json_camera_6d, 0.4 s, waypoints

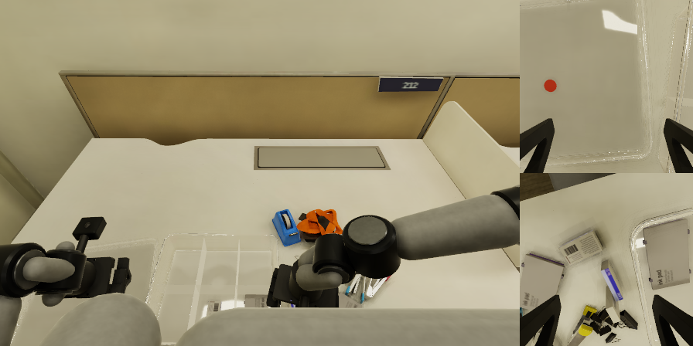R 77 266 497, -2 78 63, -97 -17 19, 75. L -322 223 535, -3 42 91, 100 -4 6, 89. Base. Camera 653, 0 -71 -70
{"right": {"position": [0.077, 0.266, 0.497], "rotation": [-0.255, 0.602, -0.756, -0.967, -0.174, 0.187], "gripper": 0.075}, "left": {"position": [-0.322, 0.223, 0.535], "rotation": [-0.060, -0.905, 0.422, 0.998, -0.040, 0.056], "gripper": 0.089}, "base": [0.000, 0.000, 0.000]}

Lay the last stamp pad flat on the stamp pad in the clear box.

{"right": {"position": [0.180, 0.261, 0.517], "rotation": [-0.553, 0.583, -0.595, -0.833, -0.393, 0.390], "gripper": 0.076}, "left": {"position": [-0.322, 0.223, 0.535], "rotation": [-0.059, -0.905, 0.421, 0.998, -0.039, 0.057], "gripper": 0.089}, "base": [0.000, 0.000, -0.001]}
